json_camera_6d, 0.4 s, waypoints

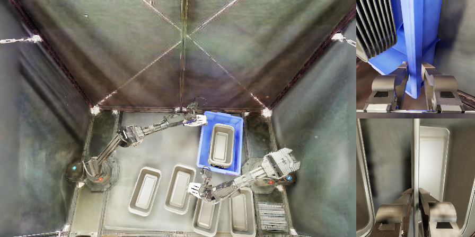R 64 395 1093, -50 24 83, -83 -43 -37, 6. L 165 34 1281, 63 13 76, -77 11 62, 16. Camera 1239, 1 -44 -90
{"right": {"position": [0.064, 0.395, 1.093], "rotation": [-0.267, 0.870, -0.414, -0.826, -0.428, -0.367], "gripper": 0.006}, "left": {"position": [0.165, 0.034, 1.281], "rotation": [0.006, 0.986, -0.168, -0.774, 0.111, 0.623], "gripper": 0.016}}

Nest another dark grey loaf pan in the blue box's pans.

{"right": {"position": [0.111, 0.258, 1.034], "rotation": [-0.238, 0.875, -0.421, -0.837, -0.405, -0.367], "gripper": 0.000}, "left": {"position": [0.165, 0.034, 1.281], "rotation": [0.006, 0.986, -0.168, -0.774, 0.111, 0.623], "gripper": 0.000}}
